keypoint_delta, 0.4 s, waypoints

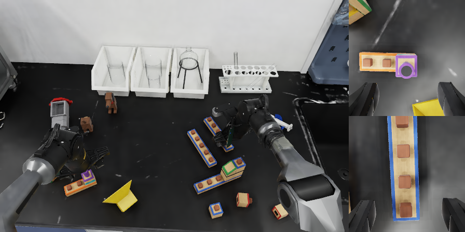R 189 720 507, -10 97 24, 89 -2 45, 60. L -261 656 353, -12 96 24, 88 -1 47, 55. Camera 766, 0 76 65, 100 0 0

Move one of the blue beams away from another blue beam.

R498524507495500497503502501 L500500500504500502496500497
